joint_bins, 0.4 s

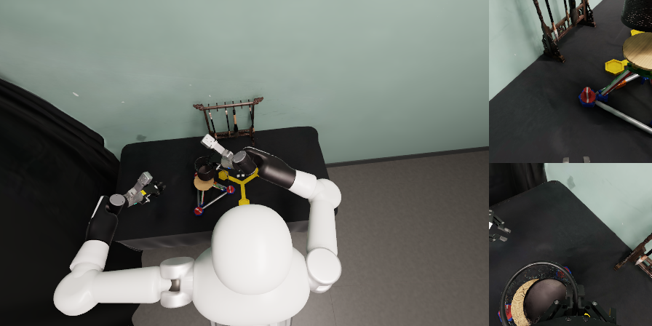R joints 80 16 -70 -89 91 52 -22, 500 159 307, 44 66 -61, 83 -56 -1, 6. L joints -20 91 43 -86 -55 -1 -41, 439 425 154, 57 -48 -67, -74 -65 -16, 18. Camera 0 -2 1267, 44 0 -90, -5 -100 -2

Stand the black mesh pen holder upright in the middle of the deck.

132 127 119 126 130 123 129 0 120 116 121 143 132 148 107 69
